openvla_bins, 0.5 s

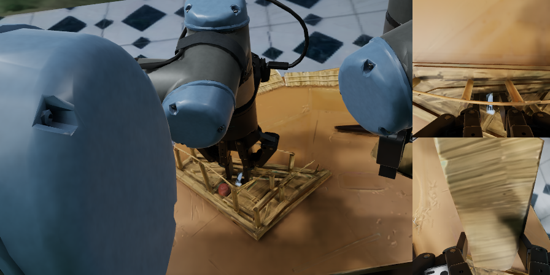R 250 25 735, 9 73 68, -43 64 -63, 55. L 51 54 874, 13 66 74, 96 9 -26, 23. Camera 714, -13 -67 -74

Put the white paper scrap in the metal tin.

128 128 128 128 128 128 116 128 129 130 128 128 128 58
